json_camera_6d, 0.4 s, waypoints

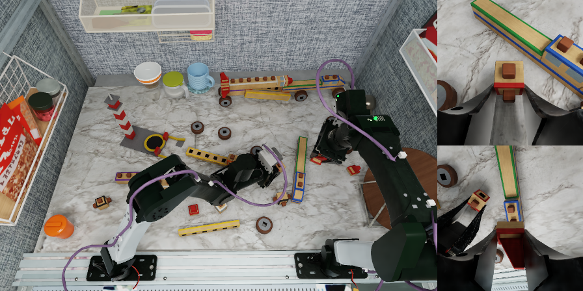R 299 31 791, 0 14 99, 91 42 -6, 32. L 194 82 914, 84 -28 46, 50 73 -47, 32. Camera 859, -2 -54 -84
{"right": {"position": [0.299, 0.031, 0.791], "rotation": [0.420, -0.899, 0.126, 0.907, 0.416, -0.063], "gripper": 0.032}, "left": {"position": [0.194, 0.082, 0.914], "rotation": [0.200, -0.628, -0.753, 0.499, 0.726, -0.473], "gripper": 0.032}}

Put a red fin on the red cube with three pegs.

{"right": {"position": [0.250, 0.024, 0.817], "rotation": [0.691, -0.676, 0.256, 0.723, 0.654, -0.222], "gripper": 0.000}, "left": {"position": [0.194, 0.077, 0.916], "rotation": [0.188, -0.623, -0.760, 0.506, 0.724, -0.469], "gripper": 0.000}}
